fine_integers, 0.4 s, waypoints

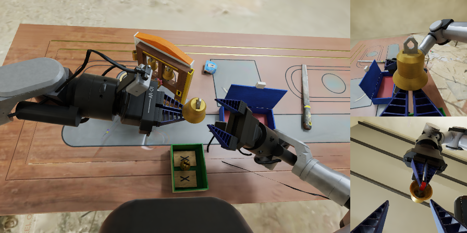R 341 -148 320, 20 84 50, -92 34 -21, 66. L 326 -82 348, -12 -99 -12, -99 12 -4, 9. Camera 141 -7 723, 43 -10 -90, -5 -99 9
34101,-14819,32038,-7786,7753,9882,6618,32633,-8177,34775,11814,-13799,10944,852

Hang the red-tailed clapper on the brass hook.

36889,-18654,30621,-9370,8973,5268,6727,37799,-5354,25205,14617,-11859,13034,0
